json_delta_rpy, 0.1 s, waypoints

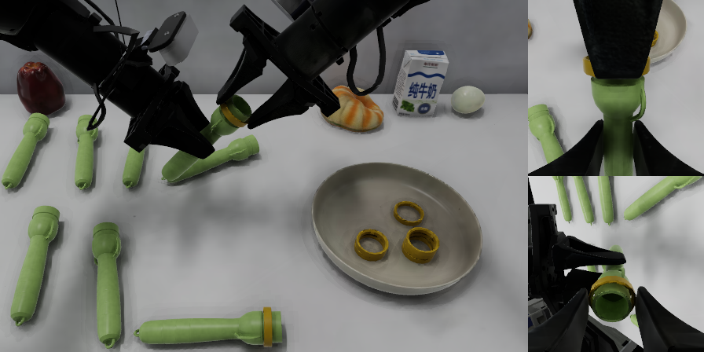R 402 10 169, 0 70 -72, -4 -72 -70, 38. L 401 56 120, -5 -71 -70, -100 5 2, 21. Camera 10 -10 429, 73 -1 -68, 0 -100 1

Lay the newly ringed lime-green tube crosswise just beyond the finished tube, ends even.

{"right": {"position": {"x": 1.1, "y": 4.0, "z": -5.6}, "rotation": {"roll": -1.3, "pitch": 0.2, "yaw": -0.3}, "grip": 0.24}, "left": {"position": {"x": 1.2, "y": -0.1, "z": 0.0}, "rotation": {"roll": -0.2, "pitch": -0.1, "yaw": 0.4}, "grip": 0.05}}
